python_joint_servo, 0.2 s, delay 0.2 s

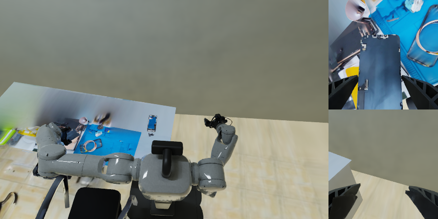R joints -92 -82 118 -119 -27 50 61, 465 -314 202, 80 19 -57, 26 -96 5, 79. L joints 83 11 -40 -64 -42 -1 -39, 275 713 129, 30 14 -94, -63 -71 -31, 71. Camera -191 7 1265, 55 2 -83, 6 -100 2
right.servo_j([-1.598, -1.428, 2.060, -2.078, -0.465, 0.880, 1.061])
right.gripper.move(0.079)
left.servo_j([1.450, 0.196, -0.700, -1.114, -0.727, -0.013, -0.684])
left.gripper.move(0.071)

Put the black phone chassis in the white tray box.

left.servo_j([1.091, 0.066, -0.390, -0.955, -0.891, 0.182, -0.683])
left.gripper.move(0.030)
